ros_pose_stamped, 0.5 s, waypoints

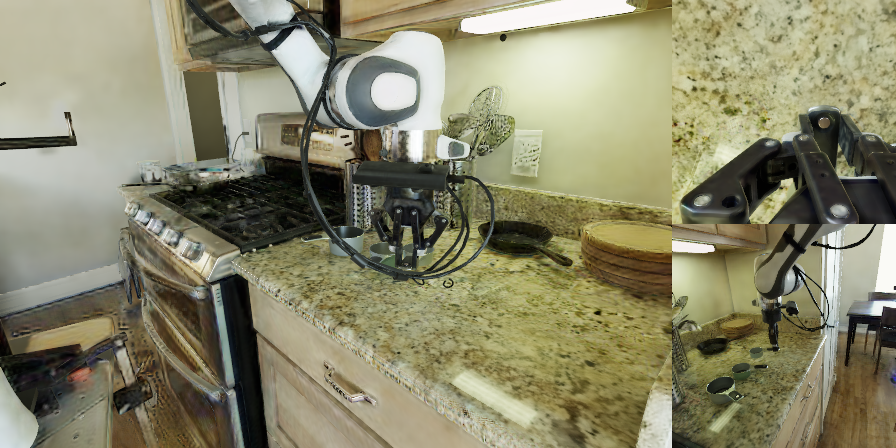R 603 -23 74, -3 -1 -100, -57 82 1, 25. Camera 216 -484 341, 46 83 -32, 87 -49 -4
pose: {position: {x: 0.6028, y: -0.0226, z: 0.0744}, orientation: {x: 0.296, y: -0.955, z: 0.002, w: 0.016}}
gripper: {position: 0.0249}

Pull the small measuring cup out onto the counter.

pose: {position: {x: 0.6132, y: -0.0285, z: 0.0424}, orientation: {x: 0.297, y: -0.955, z: 0.004, w: 0.015}}
gripper: {position: 0.0001}
